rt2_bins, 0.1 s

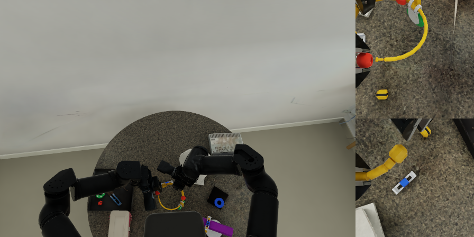R 364 -25 105, 3 18 -98, 87 -49 -6, 12. L 340 76 116, -6 -22 -97, -16 96 -21, 21. Camera 48 -6 1388, 48 -3 -88, -4 -100 1

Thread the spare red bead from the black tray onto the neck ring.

0 128 128 128 128 128 128 255 127 128 128 128 128 128 214
